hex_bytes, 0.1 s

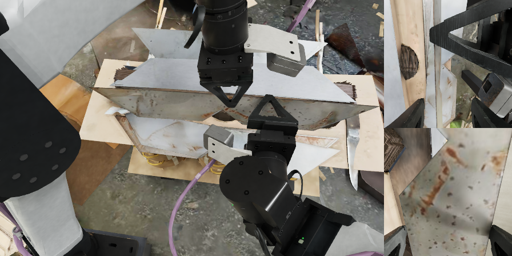R 93 424 196, 13 27 95, 2 -96 27, 75. L 33 363 220, 12 96 -24, -12 -23 -97, 41. Camera 542, -7 92 39, 100 8 0

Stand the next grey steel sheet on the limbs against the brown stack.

7FF7F38018078017F748D8057F87FF80080080087F
